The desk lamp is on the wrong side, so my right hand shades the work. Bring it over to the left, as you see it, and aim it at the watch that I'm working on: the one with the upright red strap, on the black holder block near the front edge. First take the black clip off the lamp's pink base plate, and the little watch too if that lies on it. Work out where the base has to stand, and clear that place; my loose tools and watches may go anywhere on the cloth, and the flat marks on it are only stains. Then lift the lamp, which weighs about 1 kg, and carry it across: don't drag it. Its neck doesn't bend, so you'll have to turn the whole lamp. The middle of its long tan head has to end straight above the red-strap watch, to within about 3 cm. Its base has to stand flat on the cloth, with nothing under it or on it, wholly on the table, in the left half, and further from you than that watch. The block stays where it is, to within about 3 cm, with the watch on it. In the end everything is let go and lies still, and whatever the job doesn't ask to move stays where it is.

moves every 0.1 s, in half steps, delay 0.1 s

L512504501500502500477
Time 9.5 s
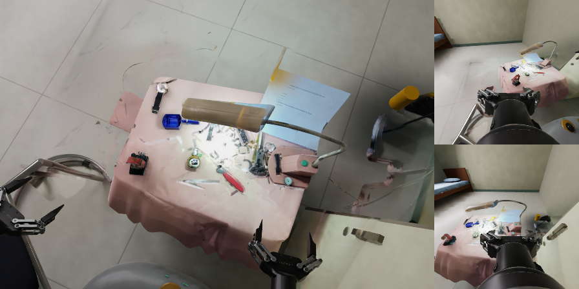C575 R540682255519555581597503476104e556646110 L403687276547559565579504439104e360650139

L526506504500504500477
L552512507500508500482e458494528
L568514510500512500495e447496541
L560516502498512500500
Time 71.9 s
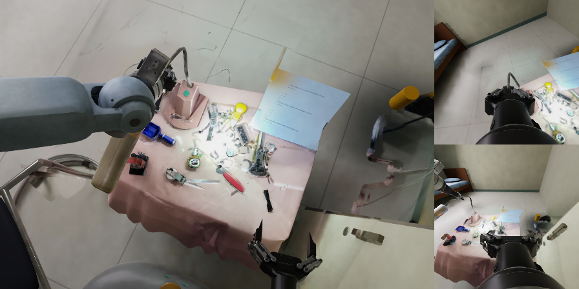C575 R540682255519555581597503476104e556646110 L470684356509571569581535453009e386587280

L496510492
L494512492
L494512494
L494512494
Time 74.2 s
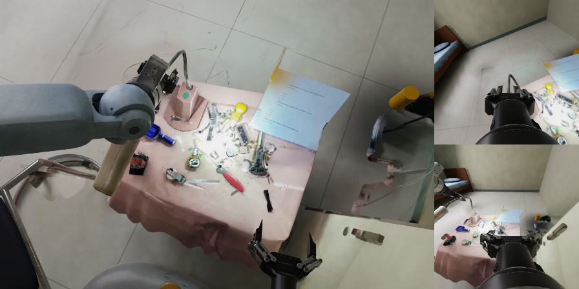C575 R540682255519555581597503476104e556646110 L471684356510569572582535455039e386588280

L496512492
L495506488498500502524
L495500484498500502524
L495486476498502502517
L494476470
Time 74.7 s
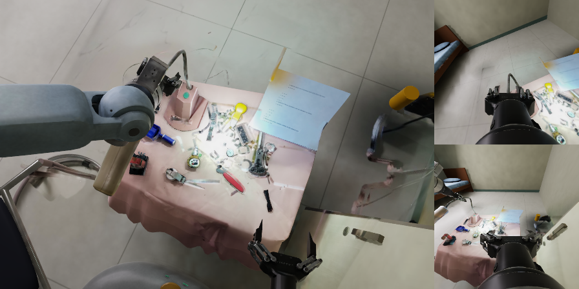C575 R540682255519555581597503476104e556646110 L470683354510569572581536454062e385587280

L494466464
L495462458
L496458462498500500540
L498456464498502500540e471492490
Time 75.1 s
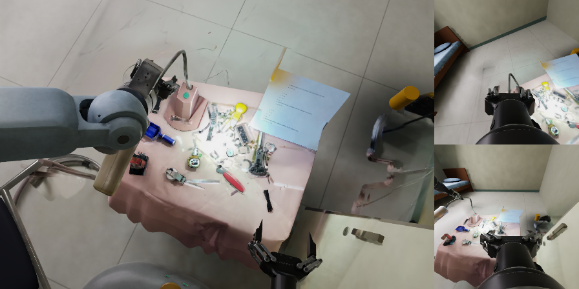C575 R540682255519555581597503476104e556646110 L469675348509569572582536455072e380583278

L498452470500502500532e471494490
L496452472500500500513
L498452472
L498450474
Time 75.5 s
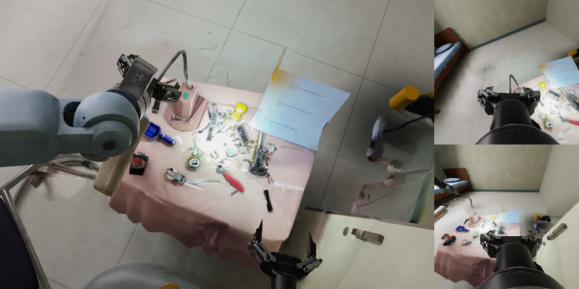C575 R540682255519555581597503476104e556646110 L468664343509569572582536455103e376580276

L497454476
L497458478
L497472482
L499484488
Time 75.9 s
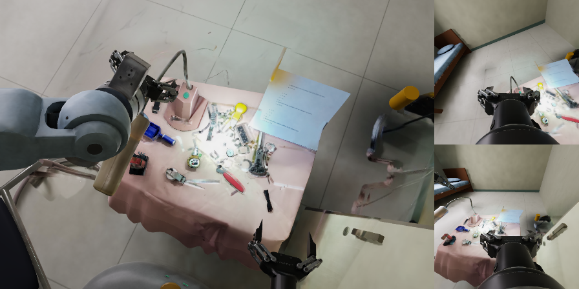C575 R540682255519555581597503476104e556646110 L468655339510569572582536455103e374576275

L498496492
L498502494
L496504496
L496506496
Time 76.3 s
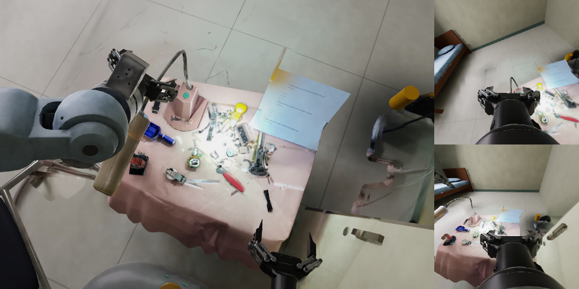C575 R540682255519555581597503476104e556646110 L468654339510569572582536455103e373576274

L496506496
L498506496
L498506496
L498506496
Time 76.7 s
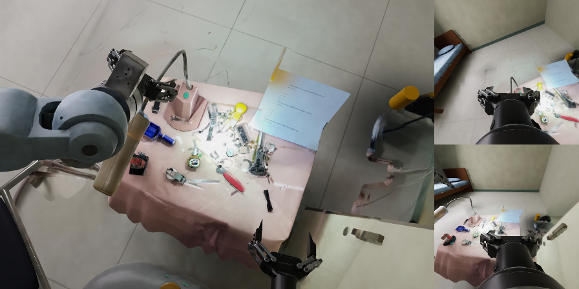C575 R540682255519555581597503476104e556646110 L467654339510569572582536455103e373576274

L498506496
L498506496
L498506496
L498504496
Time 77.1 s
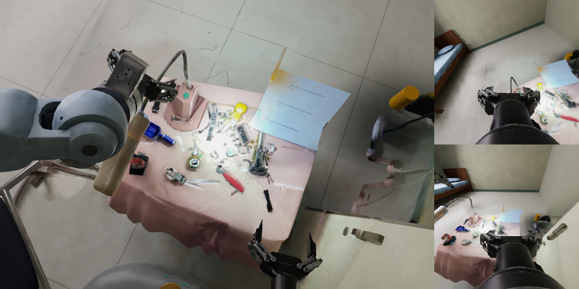C575 R540682255519555581597503476104e556646110 L467654339510569572582536455103e373576274

L498504498
hold
hold
hold
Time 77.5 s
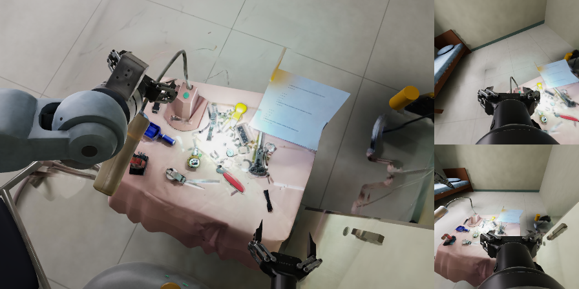C575 R540682255519555581597503476104e556646110 L467655338510569572581536454103e373576274

done
